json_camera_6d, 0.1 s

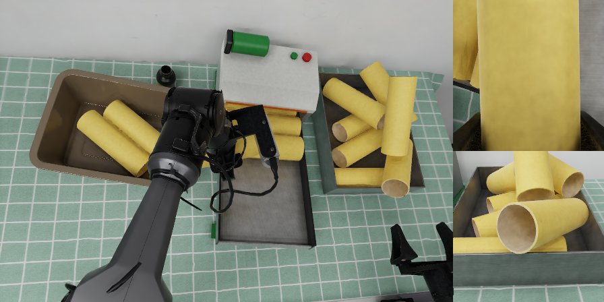R 392 160 647, -8 -82 57, 99 1 16, 100. L 0 -6 614, 17 20 97, 25 94 -24, 53. Camera 733, 17 -32 -93
{"right": {"position": [0.392, 0.160, 0.647], "rotation": [0.134, -0.577, -0.806, 0.988, 0.011, 0.156], "gripper": 0.100}, "left": {"position": [0.000, -0.006, 0.614], "rotation": [0.954, -0.281, -0.107, 0.251, 0.939, -0.236], "gripper": 0.053}}

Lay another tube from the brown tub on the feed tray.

{"right": {"position": [0.392, 0.160, 0.647], "rotation": [0.133, -0.577, -0.806, 0.988, 0.011, 0.155], "gripper": 0.100}, "left": {"position": [0.033, 0.007, 0.617], "rotation": [0.974, -0.179, -0.139, 0.138, 0.955, -0.262], "gripper": 0.043}}
